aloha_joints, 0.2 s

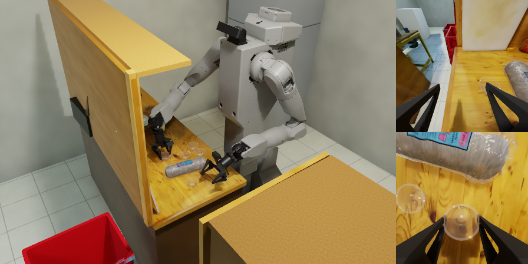R joints -26 -34 43 97 27 -32 82, 510 -85 52, -6 34 -94, 99 12 -2, 62. L joints -31 4 3 -125 4 26 1, 442 248 104, 92 -1 -38, -1 -100 0, 90. Camera 1227 1330 1292, -46 -69 -56, -83 56 0
[-0.547, 0.064, 0.050, -2.177, 0.074, 0.457, 0.021, 1.00, -0.446, -0.602, 0.755, 1.694, 0.468, -0.554, 1.434, 0.69]

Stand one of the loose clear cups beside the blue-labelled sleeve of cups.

[-0.547, 0.064, 0.050, -2.177, 0.074, 0.457, 0.021, 0.99, -0.549, -0.530, 0.799, 1.570, 0.473, -0.425, 1.465, 0.63]
